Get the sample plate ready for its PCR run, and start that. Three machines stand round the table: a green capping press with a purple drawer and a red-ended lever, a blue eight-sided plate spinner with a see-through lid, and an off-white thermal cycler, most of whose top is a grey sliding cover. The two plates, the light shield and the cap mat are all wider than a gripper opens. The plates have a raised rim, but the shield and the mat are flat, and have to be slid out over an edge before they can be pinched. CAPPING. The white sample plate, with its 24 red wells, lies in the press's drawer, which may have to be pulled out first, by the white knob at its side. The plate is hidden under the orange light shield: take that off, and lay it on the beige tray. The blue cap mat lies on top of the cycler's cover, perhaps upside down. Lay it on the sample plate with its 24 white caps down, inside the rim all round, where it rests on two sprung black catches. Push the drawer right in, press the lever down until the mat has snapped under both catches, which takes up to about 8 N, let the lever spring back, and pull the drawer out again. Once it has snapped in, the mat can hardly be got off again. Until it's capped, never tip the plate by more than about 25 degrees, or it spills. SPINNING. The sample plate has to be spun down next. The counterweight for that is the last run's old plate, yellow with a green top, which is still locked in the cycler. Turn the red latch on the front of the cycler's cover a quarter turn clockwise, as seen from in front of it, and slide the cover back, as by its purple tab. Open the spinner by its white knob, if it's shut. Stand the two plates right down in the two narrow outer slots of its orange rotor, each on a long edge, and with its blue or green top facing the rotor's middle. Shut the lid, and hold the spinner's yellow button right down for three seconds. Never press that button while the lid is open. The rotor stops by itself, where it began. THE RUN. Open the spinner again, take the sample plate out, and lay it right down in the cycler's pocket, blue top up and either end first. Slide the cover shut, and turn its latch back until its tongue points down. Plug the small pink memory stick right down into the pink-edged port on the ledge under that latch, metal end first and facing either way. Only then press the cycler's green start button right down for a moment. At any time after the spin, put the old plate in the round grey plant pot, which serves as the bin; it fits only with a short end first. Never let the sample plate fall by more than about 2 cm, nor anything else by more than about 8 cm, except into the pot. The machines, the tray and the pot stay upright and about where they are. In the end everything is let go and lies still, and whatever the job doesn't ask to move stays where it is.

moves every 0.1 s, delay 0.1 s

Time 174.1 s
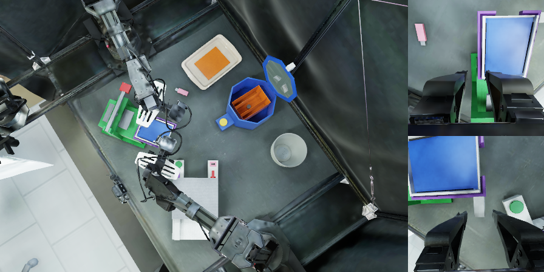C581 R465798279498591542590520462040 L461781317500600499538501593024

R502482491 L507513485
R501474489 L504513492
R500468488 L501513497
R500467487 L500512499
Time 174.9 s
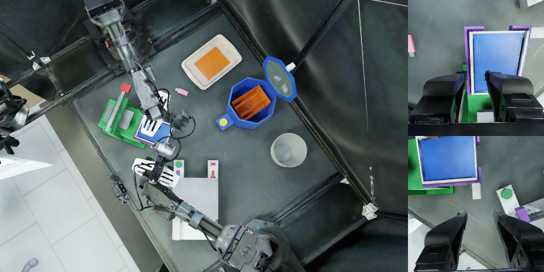C581 R466786272499591541590519462040 L464787310501600497538502593024

R501495500 L498515505
R500496500 L498514505
R500495500 L498514504
R500496500 L498513504
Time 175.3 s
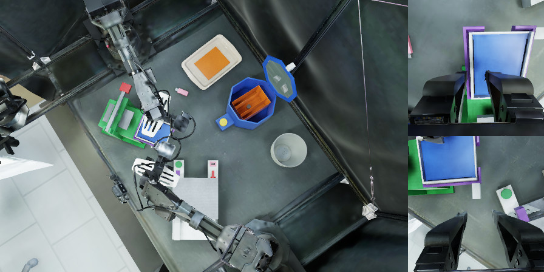C581 R466786272499591541590519462040 L464789310501600497538502593024

R500498500 L498513505
L498514505
L498513505
L497512505
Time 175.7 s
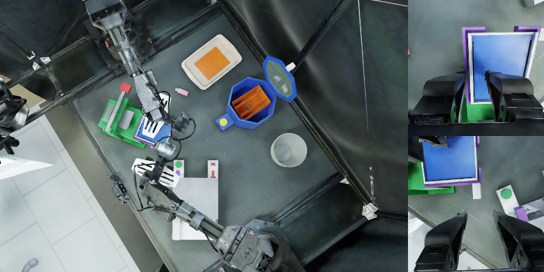C581 R466785272498591542590519462040 L464793310501600497538502593024

L498509505
L498506505
L498505505
L498505505
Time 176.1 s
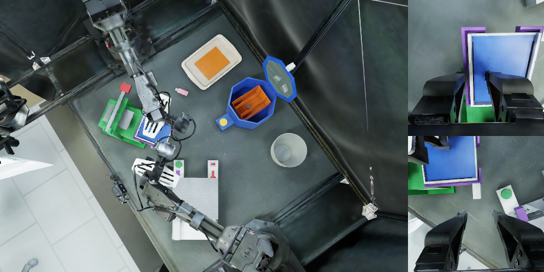C581 R466785272498591542590519462040 L464794310501600497538502593024

L498505505
L498504504
L498504503
L499502503
L499502503
L499503503
L499502502
L499502502
L499502502
L499502502
L499503503
L499503503
L499502503
L499501502
L499500502
L499500503501499500476
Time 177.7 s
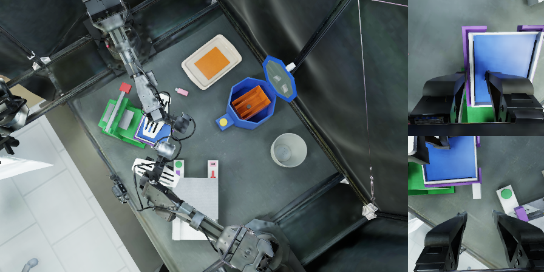C581 R466785272498591542590519462040 L464794310500600498538502593024

L499500502501499500476
L499500502501500501488
L497501499
L497501499
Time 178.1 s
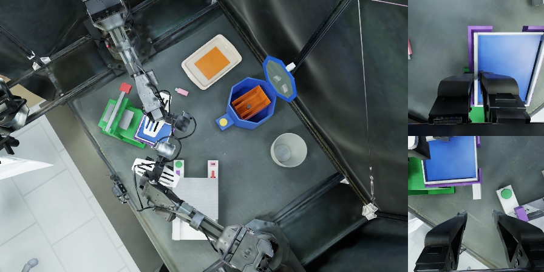C581 R466785272498591542590519462040 L465794311501600499537501593005

L498501499
L498494499
L498486499
L500473499
L503460498497500500496
L505463496496500499496
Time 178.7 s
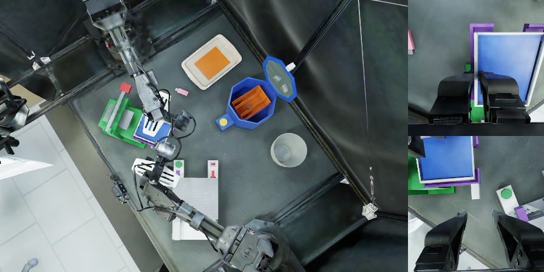C581 R466785272498591542590519462040 L463791313498600502537499593005

R504495505499494495500 L516471500489498500496
R509489509498488490500 L527476505483495501496
R512486513498485487500 L537480511479492502496
R513487516497485486500 L539484515478491503496
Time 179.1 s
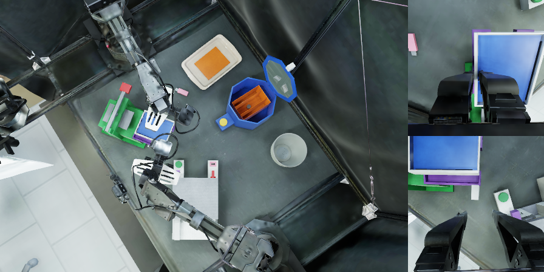C581 R467782273500591541595512472040 L468784313496599490535511593005

R513489517497485485500 L538486515478492504496
R513491516497485484500 L538486515477492503496
R513491516497485484500 L537486515477492503496
R513491516497485485500 L538486515477491504496
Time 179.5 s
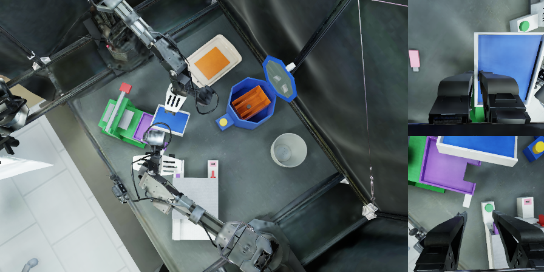C581 R472776278508592539600494493040 L481781319492594466526535590005

R513491517497485485500 L538486514477491504496
R513491517498485485500 L538487514478491504496
R513490517498485485500 L537489515478492505496
R513489516498485485500 L537490515478492505496
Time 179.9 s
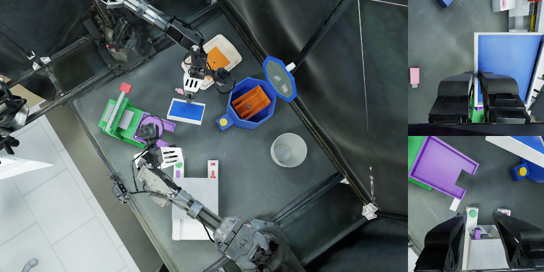C581 R476771283516590540596476515040 L494778325491581442516558580005

R513490516497485485500 L526491509485494503496
R513489517498485485500 L515491502492497500496
R513489517498485484500 L506492497496500498496
R513489518498485485500 L505492497497501498496
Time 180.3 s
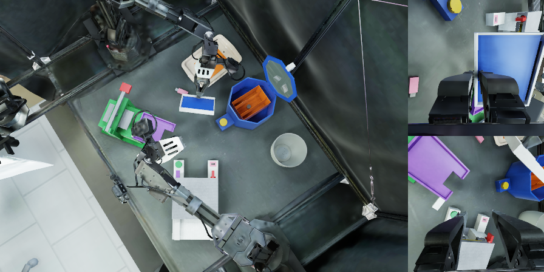C581 R480766287524588542585460535040 L501778329492572431507569572005

R513489517498485485500 L505492497498500498496
R514490517498486485500 L505492497498500497496
R513490517498486485500 L504494498
R513489517498485485500 L503495499
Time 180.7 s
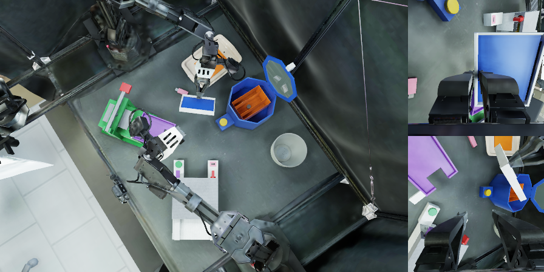C581 R485761292531584546567447552040 L501777328492571430508570571005

R513489517498485485500 L502496500
R514489518498485485500 L501497500
R514488518498486485500 L500498500
R513488517498485485500 L500498500
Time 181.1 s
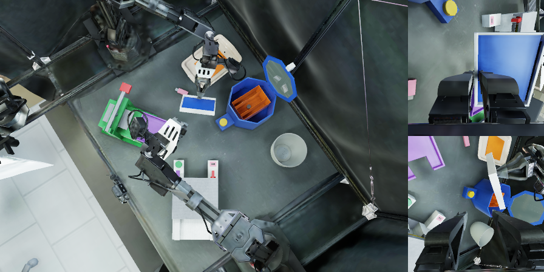C581 R489756297536579550543438566040 L502777328492571430508571570005

R513488517498485485500 L500498500
R513488517498486486500
R510491512500491491500
R509498511501496496500
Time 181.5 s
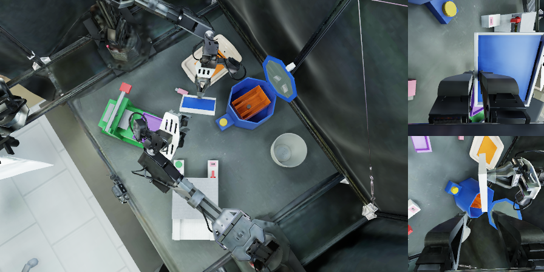C581 R493752302539574555518435574040 L502776328493571429509571570005

R508504509
R510507509
R509507508500500499500
R509505507
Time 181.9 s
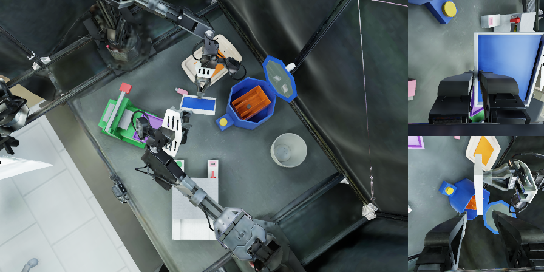C581 R495753305539572557514434574040 L502776328493570429509571570005

R508506507499500498500
R508506506
R508506507
R506507505
